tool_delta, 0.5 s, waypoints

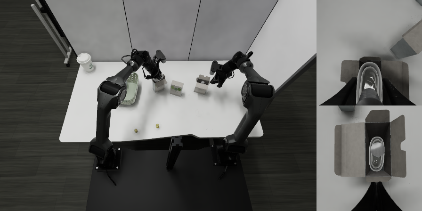R 319 803 602, -38 91 14, 31 -1 95, 0. L -4 788 645, 39 90 22, 49 1 -87, 28. Camera 934, -1 88 48, 100 1 0

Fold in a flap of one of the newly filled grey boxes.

R522501530499499501500 L496500511499500501513
